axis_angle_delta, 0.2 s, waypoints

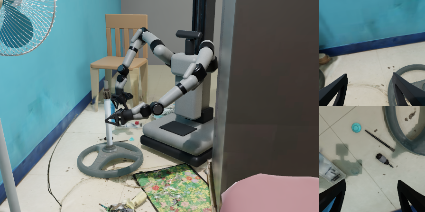R 200 -420 274, 0 -1 -100, 100 7 0, 70. L 612 -37 409, 48 -84 -26, -87 -48 -7, 60. Camera 1560 1132 1021, -71 -62 -34, -66 75 0

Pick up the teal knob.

right position: 0.0 0.0 -0.1; rotation: 0.08 0.99 -0.08 0.3; gripper: 7.0
left position: -2.4 -1.3 -3.0; rotation: -0.42 0.91 0.02 5.8; gripper: 6.2
